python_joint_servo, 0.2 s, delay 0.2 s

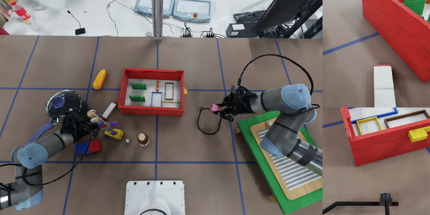R joints 42 -86 99 -32 119 5, 440 -299 109, 18 49 -86, 94 -35 0, 35. L joints -16 -90 -98 -157 -67 -44, 405 288 50, 61 -36 -71, -51 -86 0, 41. Camera 188 -20 788, 36 -1 -93, 0 -100 1
right.servo_j([0.730, -1.495, 1.736, -0.562, 2.081, 0.091])
right.gripper.move(0.035)
left.servo_j([-0.287, -1.575, -1.719, -2.738, -1.170, -0.774])
left.gripper.move(0.041)

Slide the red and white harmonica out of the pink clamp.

right.servo_j([0.711, -1.491, 1.703, -0.521, 2.051, 0.105])
right.gripper.move(0.000)
